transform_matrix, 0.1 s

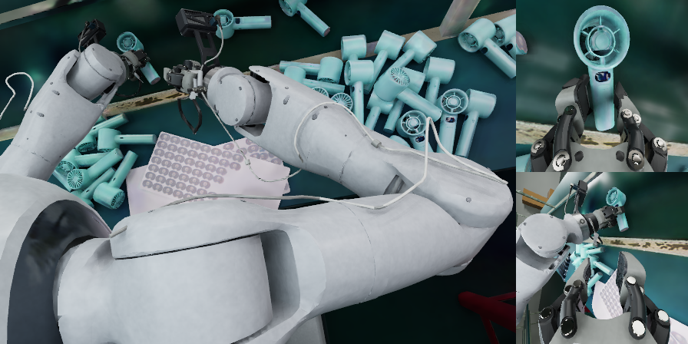R 405 -114 194, 61 67 -42, 22 -65 -73, 37. L 565 38 38, 59 -2 -81, 33 -91 26, 31. Camera 12 -343 800, 24 14 -96, -15 -97 -18
right matrix: 0.760 0.220 0.611 0.405 -0.353 -0.651 0.672 -0.114 0.546 -0.727 -0.417 0.194; gripper: 0.037
left matrix: 0.742 0.325 0.586 0.565 0.417 -0.909 -0.024 0.038 0.525 0.262 -0.810 0.038; gripper: 0.031

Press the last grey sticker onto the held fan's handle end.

right matrix: 0.760 0.219 0.612 0.405 -0.353 -0.652 0.671 -0.114 0.546 -0.726 -0.418 0.194
left matrix: 0.741 0.322 0.589 0.567 0.414 -0.910 -0.024 0.038 0.528 0.261 -0.808 0.035; gripper: 0.009
